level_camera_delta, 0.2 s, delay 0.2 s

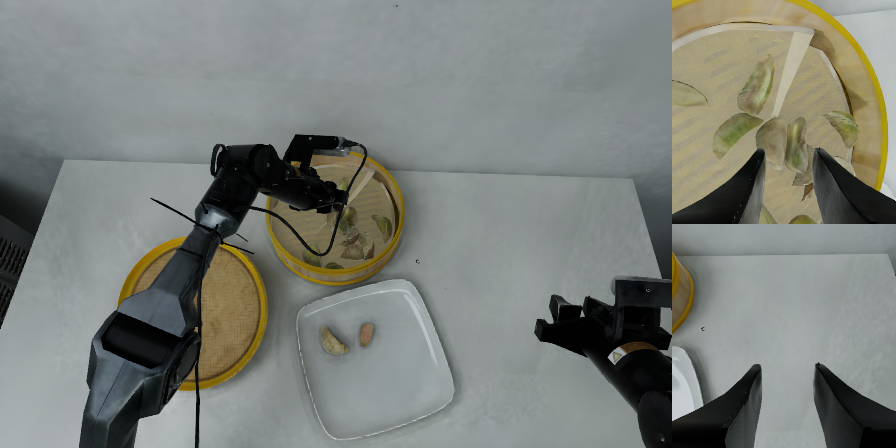R 312 565 149, 6 73 68, 100 -1 -7, 37. L -17 678 365, 47 86 19, 86 -39 -33, 32. Camera 777, 0 90 43, 100 1 0

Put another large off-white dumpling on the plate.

R500500500500500500501 L502505498502502502501
